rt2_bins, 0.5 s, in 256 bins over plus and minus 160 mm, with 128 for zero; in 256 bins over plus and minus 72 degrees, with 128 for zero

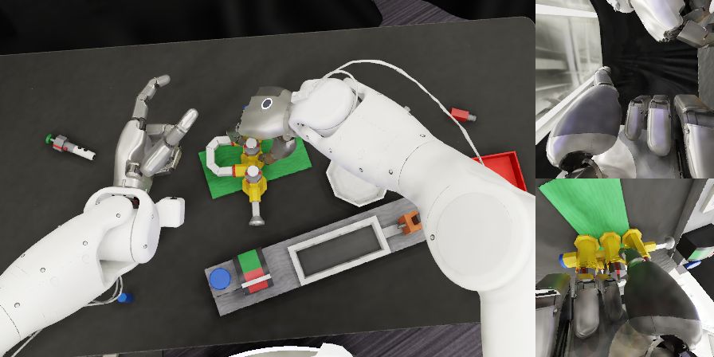R 523 4 66, -12 14 -98, -74 -67 0, 30, tips -48 -80 199, -47 -118 198, -28 -76 99, -8 -78 92, 10 -84 81. L 560 105 212, 51 -85 15, 77 37 -52, 95, tips -58 47 200, -61 161 198, -19 77 101, 2 79 94, 19 86 84. Camera 241 7 956, 25 -2 -97, -10 -100 0

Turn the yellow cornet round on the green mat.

0 128 128 128 128 128 128 136 126 133 130 127 125 129 128 128 128 128 128 128 128 128 128 128 128 128 128 128 128 0 128 128 128 128 128 128 128 128 128 128 128 128 128 128 128
